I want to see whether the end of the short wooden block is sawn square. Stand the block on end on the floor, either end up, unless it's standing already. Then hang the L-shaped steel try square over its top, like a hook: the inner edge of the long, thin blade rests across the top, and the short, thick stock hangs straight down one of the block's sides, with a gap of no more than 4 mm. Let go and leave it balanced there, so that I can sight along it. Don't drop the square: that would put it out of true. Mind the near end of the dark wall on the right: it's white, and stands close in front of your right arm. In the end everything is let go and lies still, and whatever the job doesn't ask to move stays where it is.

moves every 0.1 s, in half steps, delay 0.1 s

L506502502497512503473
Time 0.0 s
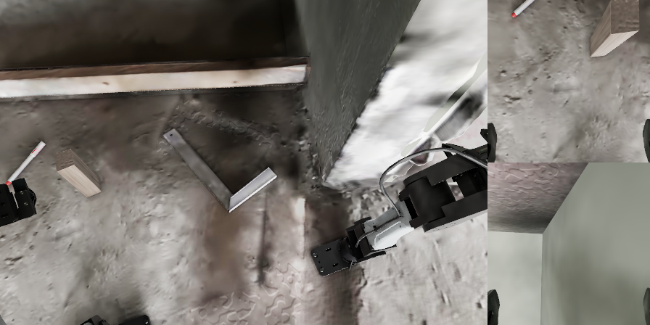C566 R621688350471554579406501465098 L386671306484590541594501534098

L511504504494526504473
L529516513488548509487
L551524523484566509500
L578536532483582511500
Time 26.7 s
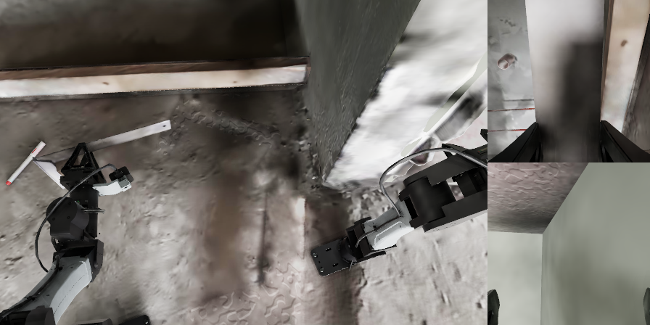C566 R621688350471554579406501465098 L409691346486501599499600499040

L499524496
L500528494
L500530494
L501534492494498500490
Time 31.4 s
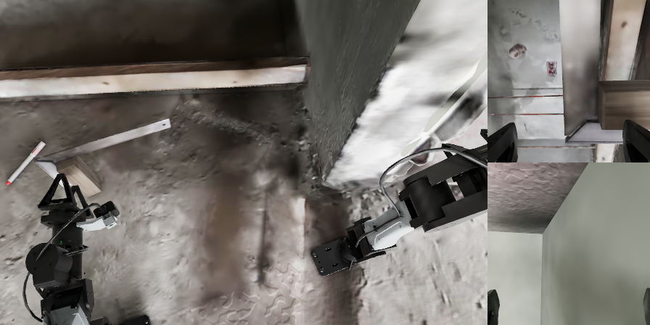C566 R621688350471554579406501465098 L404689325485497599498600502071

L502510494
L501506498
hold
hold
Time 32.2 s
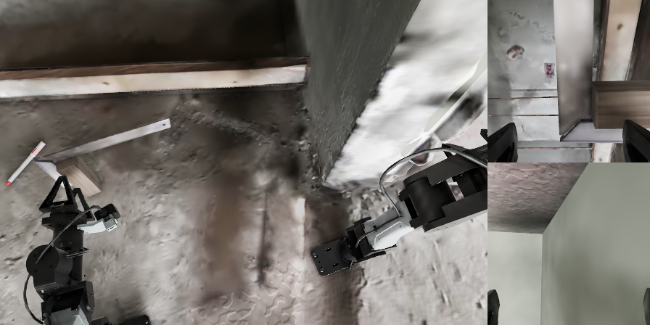C566 R621688350471554579406501465098 L405690324486498599499600502071

hold
hold
hold
hold
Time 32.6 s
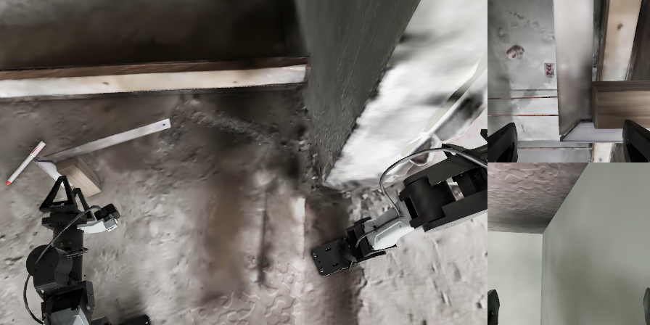C566 R621688350471554579406501465098 L405690324486498599499600502071

hold
hold
hold
hold
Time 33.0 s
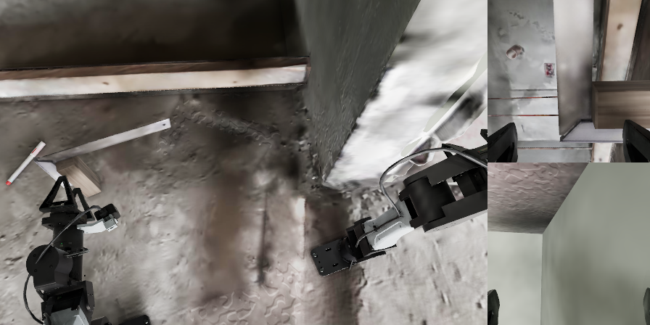C566 R621688350471554579406501465098 L405690324486498599499600502071

done
